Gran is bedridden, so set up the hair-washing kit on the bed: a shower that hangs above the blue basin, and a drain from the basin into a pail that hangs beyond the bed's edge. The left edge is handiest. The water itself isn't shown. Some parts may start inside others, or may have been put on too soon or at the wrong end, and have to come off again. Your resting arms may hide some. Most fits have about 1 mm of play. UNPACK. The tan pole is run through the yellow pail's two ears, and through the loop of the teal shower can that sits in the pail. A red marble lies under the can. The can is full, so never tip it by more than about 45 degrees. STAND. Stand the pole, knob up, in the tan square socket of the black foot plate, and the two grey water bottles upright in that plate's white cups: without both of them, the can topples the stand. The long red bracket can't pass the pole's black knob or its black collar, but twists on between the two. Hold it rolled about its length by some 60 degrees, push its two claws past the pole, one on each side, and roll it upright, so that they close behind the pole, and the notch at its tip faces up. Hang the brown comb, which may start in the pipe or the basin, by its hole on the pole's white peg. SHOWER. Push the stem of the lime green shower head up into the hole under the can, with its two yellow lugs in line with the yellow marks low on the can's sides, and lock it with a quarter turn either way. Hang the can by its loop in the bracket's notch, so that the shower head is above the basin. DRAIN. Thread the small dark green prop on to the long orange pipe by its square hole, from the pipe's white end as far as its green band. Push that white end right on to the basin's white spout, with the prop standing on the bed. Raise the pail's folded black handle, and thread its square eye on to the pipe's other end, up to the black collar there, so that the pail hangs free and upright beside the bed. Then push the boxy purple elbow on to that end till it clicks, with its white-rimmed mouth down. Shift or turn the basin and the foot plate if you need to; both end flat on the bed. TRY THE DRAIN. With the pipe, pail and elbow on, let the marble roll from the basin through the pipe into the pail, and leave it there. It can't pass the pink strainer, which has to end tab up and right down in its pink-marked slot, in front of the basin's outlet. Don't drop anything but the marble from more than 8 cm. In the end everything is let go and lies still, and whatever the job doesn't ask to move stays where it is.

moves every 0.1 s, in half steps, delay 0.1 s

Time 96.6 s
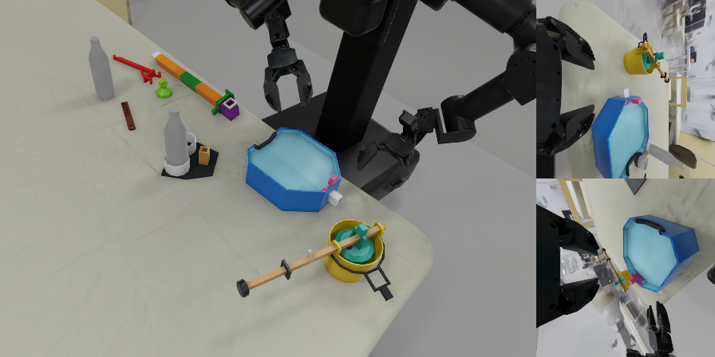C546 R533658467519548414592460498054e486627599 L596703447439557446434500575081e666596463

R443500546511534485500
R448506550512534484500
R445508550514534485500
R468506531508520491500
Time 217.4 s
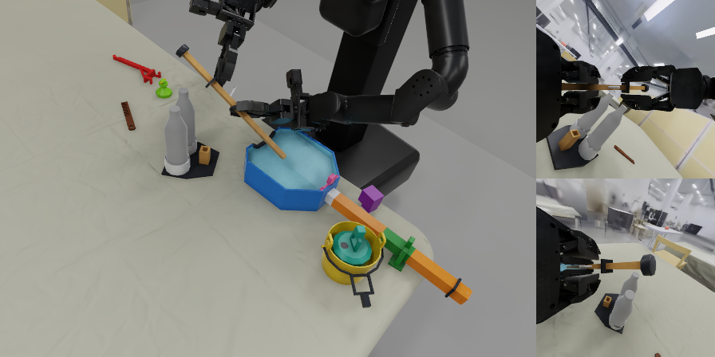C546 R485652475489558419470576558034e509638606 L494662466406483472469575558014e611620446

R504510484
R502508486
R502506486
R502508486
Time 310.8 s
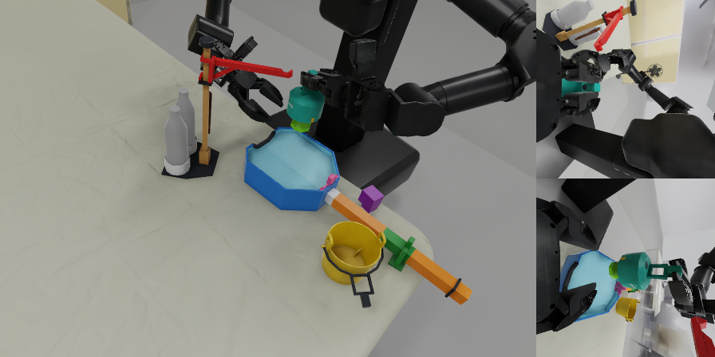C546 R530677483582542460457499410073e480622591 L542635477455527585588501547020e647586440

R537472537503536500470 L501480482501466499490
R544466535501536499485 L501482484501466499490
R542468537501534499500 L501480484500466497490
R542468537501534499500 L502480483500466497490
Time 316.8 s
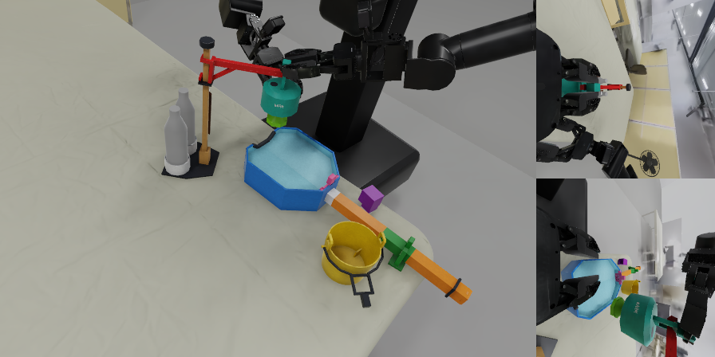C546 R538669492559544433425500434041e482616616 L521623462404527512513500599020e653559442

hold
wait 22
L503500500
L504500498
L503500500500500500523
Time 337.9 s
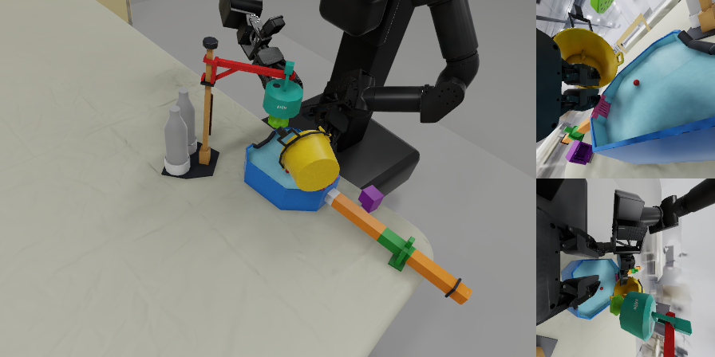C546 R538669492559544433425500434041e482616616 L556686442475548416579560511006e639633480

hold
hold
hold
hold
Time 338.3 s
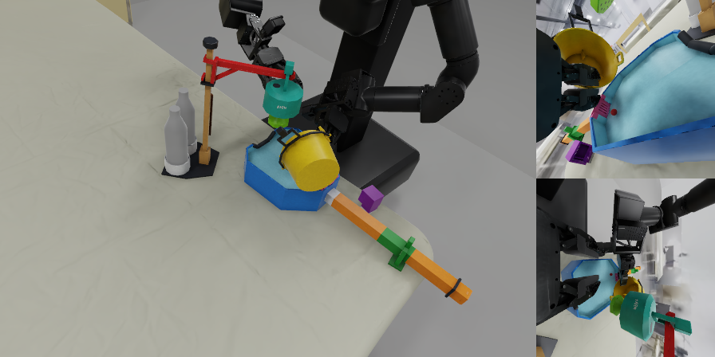C546 R538669492559544433425500434041e482616616 L556686442475548416579560511006e639633480

hold
hold
hold
hold
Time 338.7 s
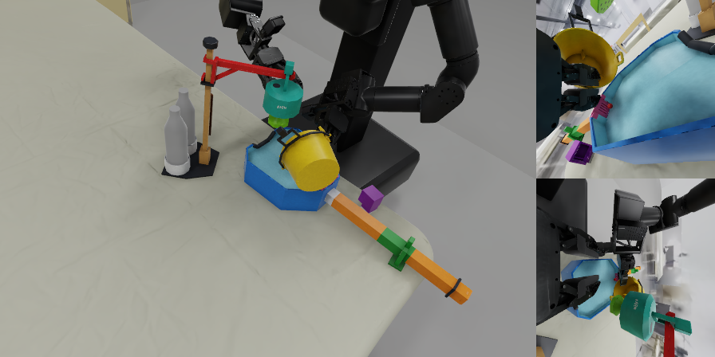C546 R538669492559544433425500434041e482616616 L556686442475548416579560511006e639633480

hold
hold
hold
hold
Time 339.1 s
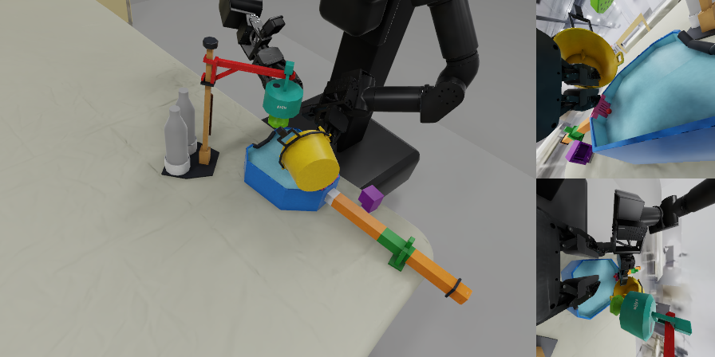C546 R538669492559544433425500434041e482616616 L556686442475548416579560511006e639633480

hold
hold
hold
hold
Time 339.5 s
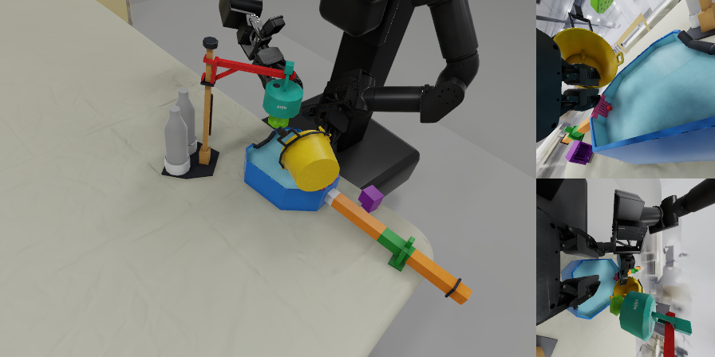C546 R538669492559544433425500434041e482616616 L556686442475548416579560511006e639633479

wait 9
L500492497509500503495
L498482496517500505495
L497474492519500506495
L496474493519500506495
L504466479520496511495
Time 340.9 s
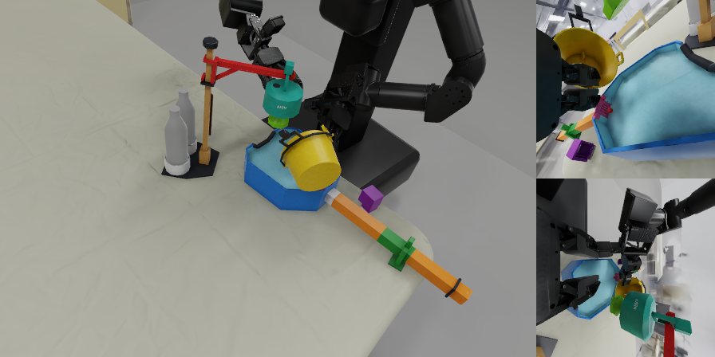C546 R538669492559544433425500434041e482616616 L556684442474557422577561519006e642630474

L507456463520492516495
L512454443510488518495
L516460436503484517495
L520464434502482516495e522478491
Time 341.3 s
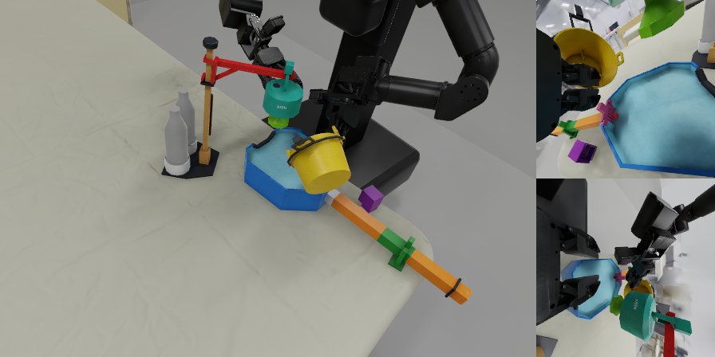C546 R538669492559544433425500434041e482616616 L559677434473563427569565531006e645623466

L518464432502482518495e521484498
L520468431502480518495
L517476444500482514495
L507480454500486514495
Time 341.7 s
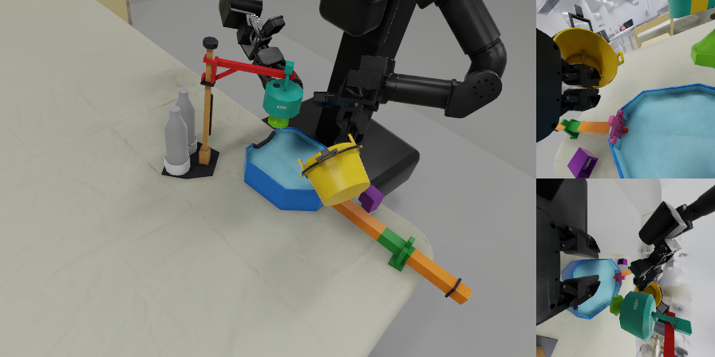C546 R538669492559544433425500434041e482616616 L563671421476561425556572541006e648620465

L503482459500486514495e508506518
L503480456500484514495e508514529
L509484459503484514495
L505482447503478520495
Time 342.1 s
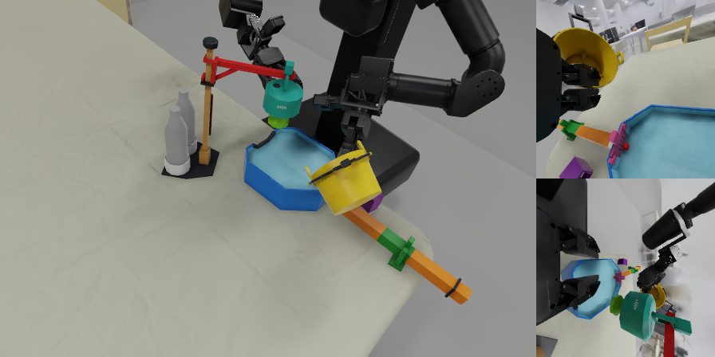C546 R538669492559544433425500434041e482616616 L564669413478560423544576547006e648622467

L502480436504472525495e483532530
L495480432502470527495e472546545
L502486436502468527495
L497490439502470527495
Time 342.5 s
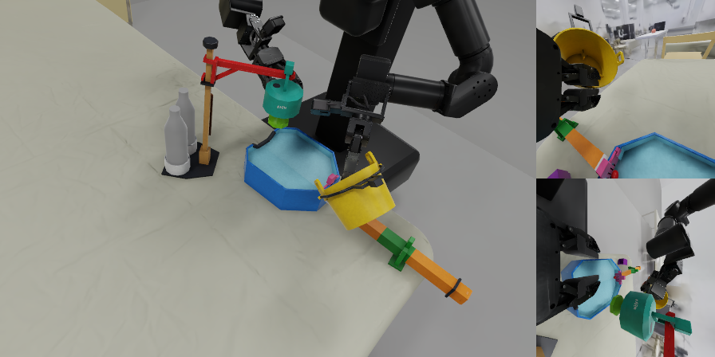C546 R538669492559544433425500434041e482616616 L564666402483560421521580556006e644628472

L491488439502470527495
L487490441504468528495e425550545
L485490442502468530495e414552554
L488496448504468528495
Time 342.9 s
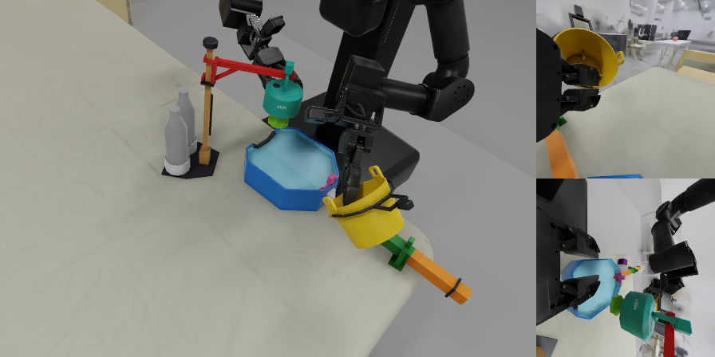C546 R538669492559544433425500434041e482616616 L562665391489559420492580560006e631636478

L486498448502470527495
L480498451502470527495e406520519
L480500454504470528495e402514517
L477502457504470528495
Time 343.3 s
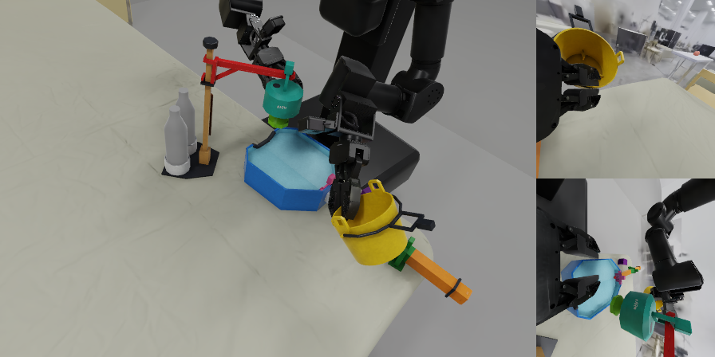C546 R538669492559544433425500434041e482616616 L560667382496560420465574557006e613641483

L477500457504470528495
L478502465504476523495
L482500472502482518495
L485502478502484516495
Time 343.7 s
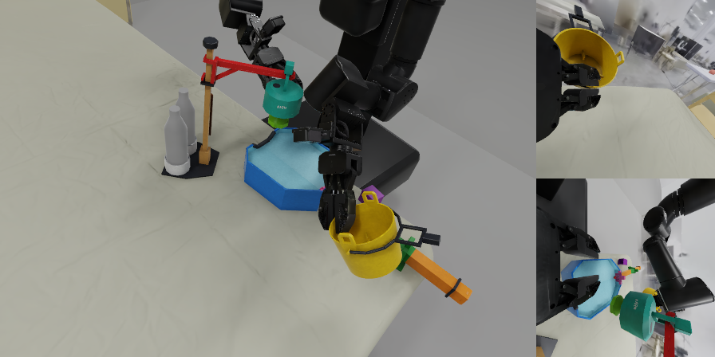C546 R538669492559544433425500434041e482616616 L556668375501562421443565550006e597641484

L485502478500484514495e464490486
L477506475502480521495e457484479
L471508470504474525495
L465512470504472528495
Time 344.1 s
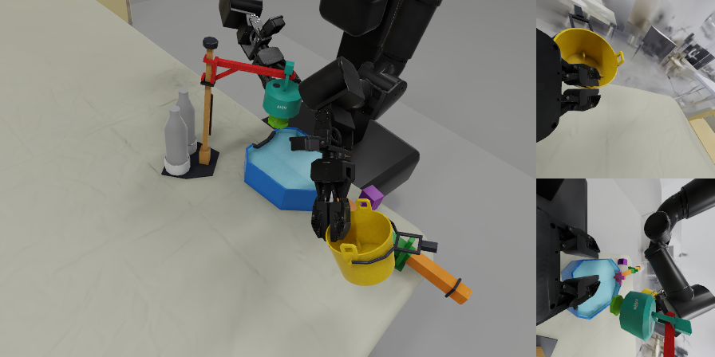C546 R538669492559544433425500434041e482616616 L553671371504564423429556542006e588639482

L461514472504472528495
L468514478504476523495
L471510484502482518495
L474510487502484516495
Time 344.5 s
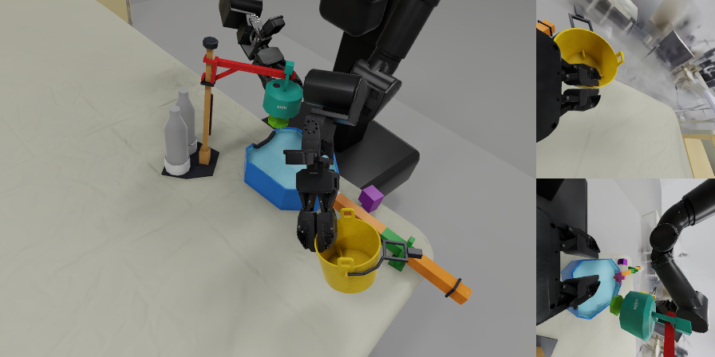C546 R538669492559544433425500434041e482616616 L546674366508567426414542529006e582635477

L474512490502484516495
L460522490502478521495
L449532493504474525495
L445540503504476525495
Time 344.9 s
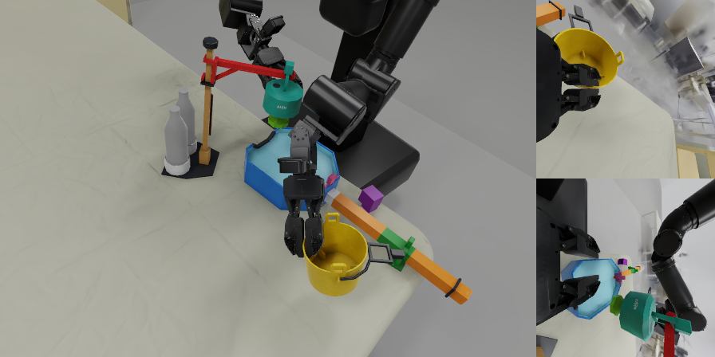C546 R538669492559544433425500434041e482616616 L539679365510569428406530516006e580633474

L444540507504476523495
L459530508503486514495
L465526505500490511495
L469526504500488511495e497492489
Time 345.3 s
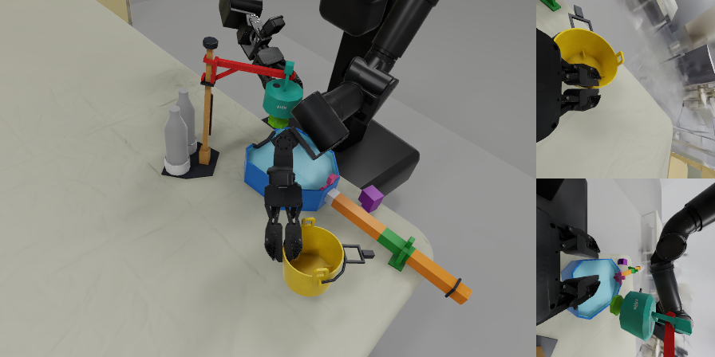C546 R538669492559544433425500434041e482616616 L530687367510572431402517503006e577631472

L471528508502490510495
L484520499500494506495
L489518498
L490518499500498503495e512496481
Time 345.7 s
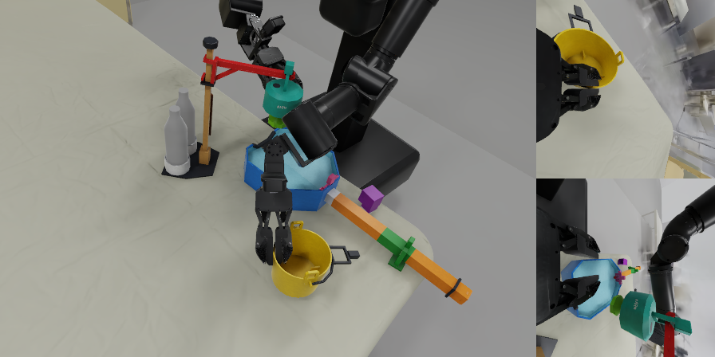C546 R538669492559544433425500434041e482616616 L526693368511573433401512497006e576630470

L491510497e518498478
L501506493
L500506494
L498508496
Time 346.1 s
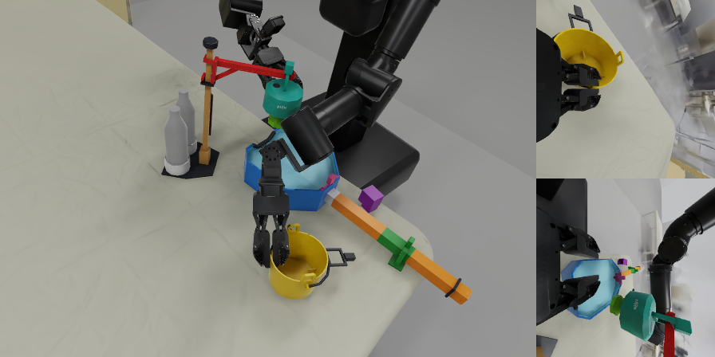C546 R538669492559544433425500434041e482616616 L525697369511574433401512497006e578629468

L500510494e514496483
L498506493e516494477
L501500493
hold
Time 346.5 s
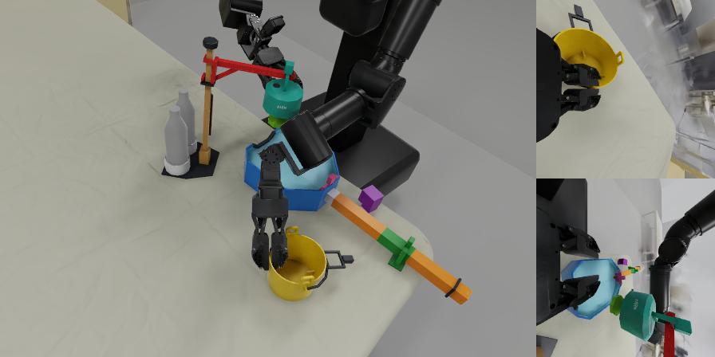C546 R538669492559544433425500434041e482616616 L525698368510573433401511497006e579629465

hold
hold
hold
hold
hold
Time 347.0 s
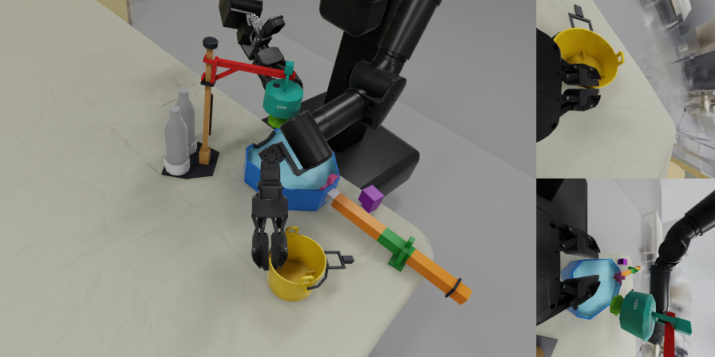C546 R538669492559544433425500434041e482616616 L525698368510573433401511497006e580629465

L501500499500500500525
L501500499500500500525
L500500500500500500521
L497500500499500501509
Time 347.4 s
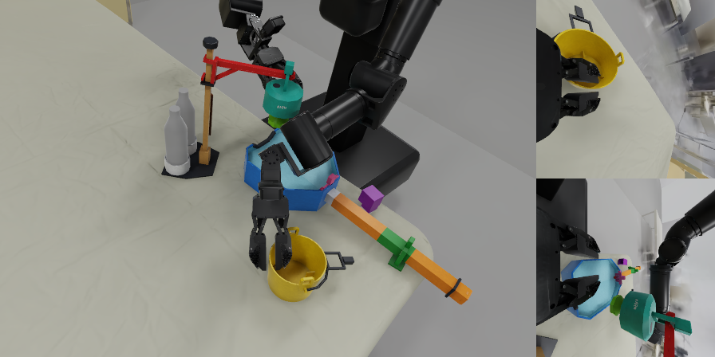C546 R538669492559544433425500434041e482616616 L525699368511573433401511497024e580629465

hold
hold
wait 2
L497470506
L497438509
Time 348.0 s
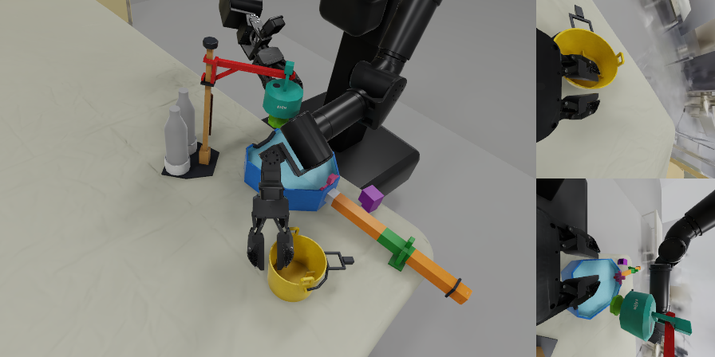C546 R538669492559544433425500434041e482616616 L525698368511573432401511497029e581629465

L504420507499504501511
L514420505500510503511e553512487
L535428503499520504509e589516482
L548430501493530504500
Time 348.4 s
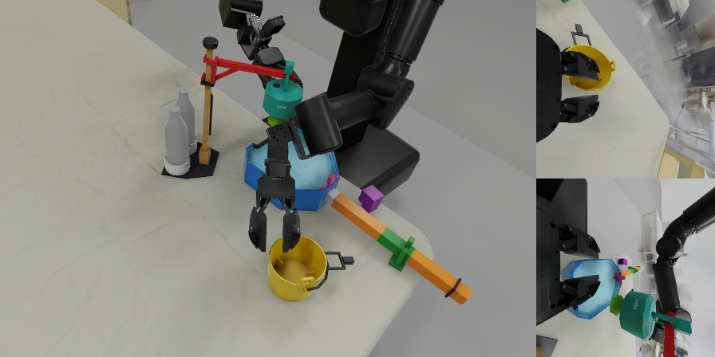C546 R538669492559544433425500434041e482616616 L526683370505573432400509503038e588631465

L548456504494526503500
L541476503497520503500
L534484505499520504500
L537480502497520503500
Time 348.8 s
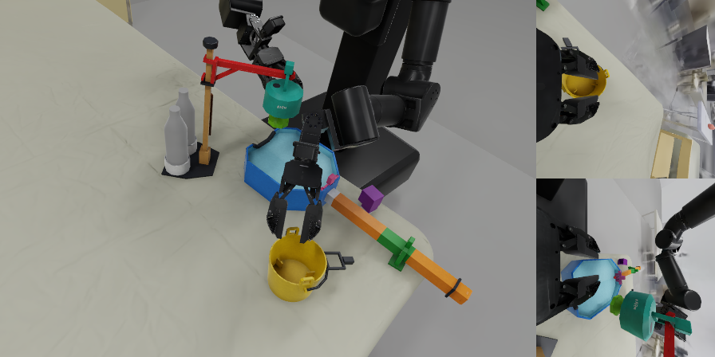C546 R538669492559544433425500434041e482616616 L533674372490572431402506521040e605633463

L547482503497526503500
L555484505496532504500
L567492505496534504500
L567498508496536504500
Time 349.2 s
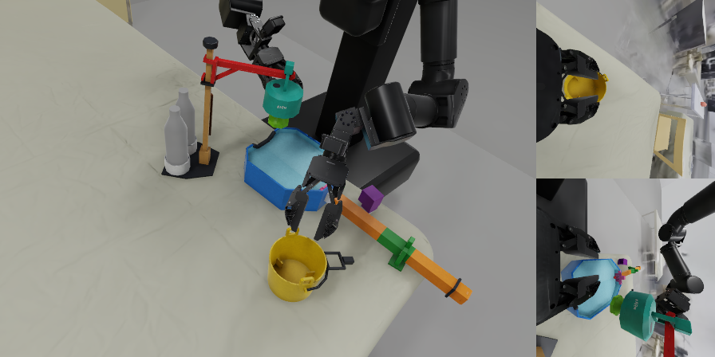C546 R538669492559544433425500434041e482616616 L541670373472569434409502541040e623630462

L568504506494536503500
L568508506494536503500
L568514509497534503500
L568518509496534502500
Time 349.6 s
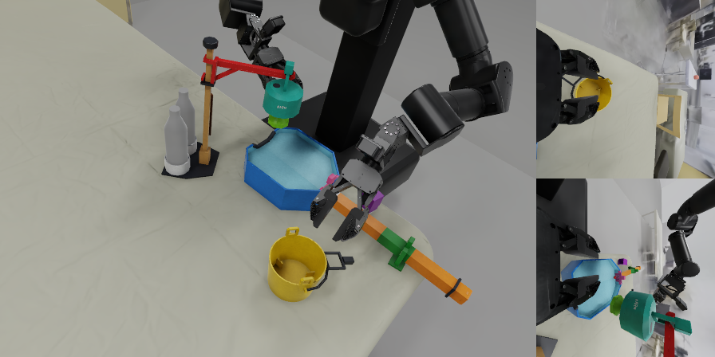C546 R538669492559544433425500434041e482616616 L552671375450565443424499565040e646620463

L567524508494536503500
L570532508496536504500
L570540508497534503500
L568544506497534503500
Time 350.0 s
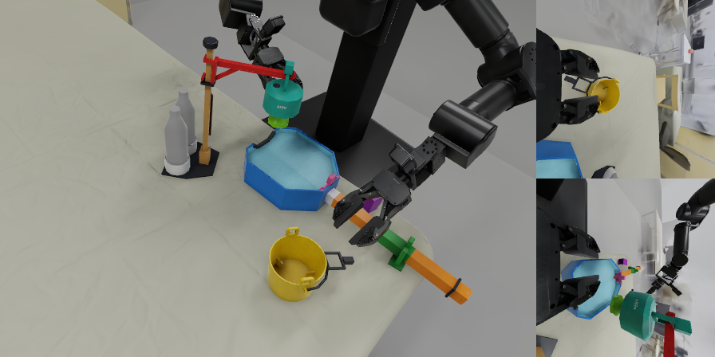C546 R538669492559544433425500434041e482616616 L563675378433561457445498583040e659611466

L562552506497532503500
L555556505496528502500
L540548504497522503500
L527536498497514503500
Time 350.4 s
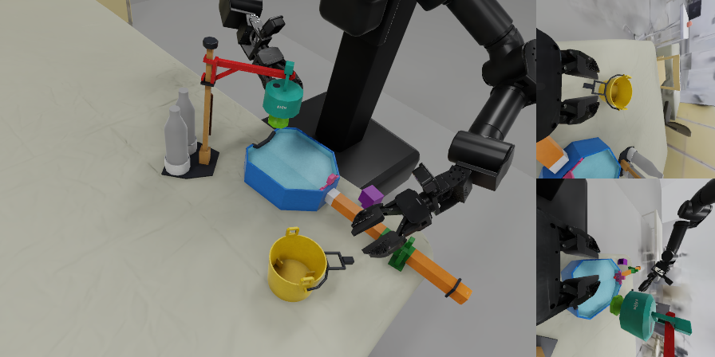C546 R538669492559544433425500434041e482616616 L574685380423558473466499594040e660609466

L517530497499510501500
L514528500499510501500
L511520497499508501500
L510518498499504501500
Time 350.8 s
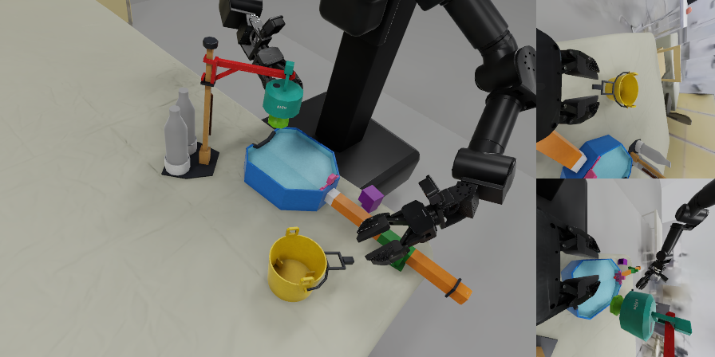C546 R538669492559544433425500434041e482616616 L578691381420557479474499597040e656612464

L506512497499504501500
L506514500500504500500
L506510497499504501500
L506512500500504503500
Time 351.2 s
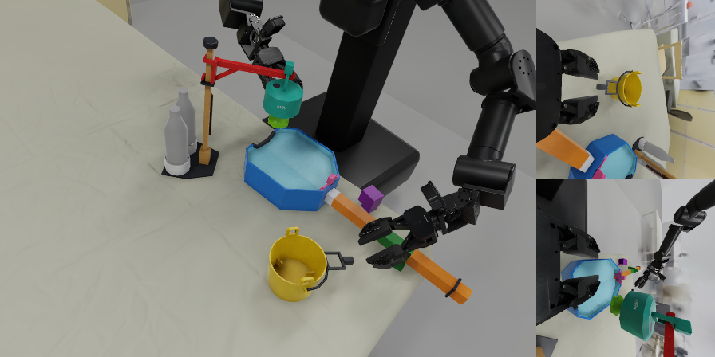C546 R538669492559544433425500434041e482616616 L580694381419556482478500597040e653614463

L506512497500504503500
L501504496
L498498496
hold
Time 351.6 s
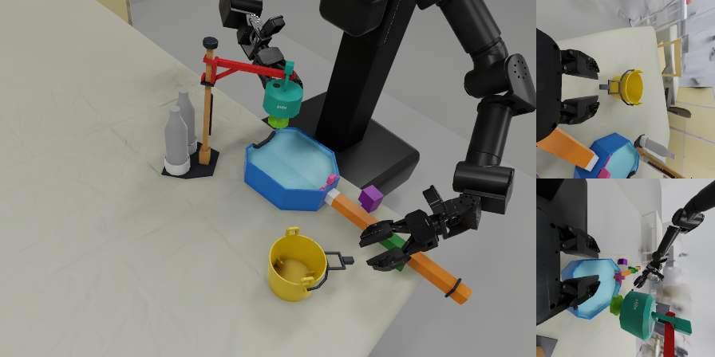C546 R538669492559544433425500434041e482616616 L581696381418555484480499598040e650616462

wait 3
L484508493499500499500
L471516490
L473516494
L480514495500500497500
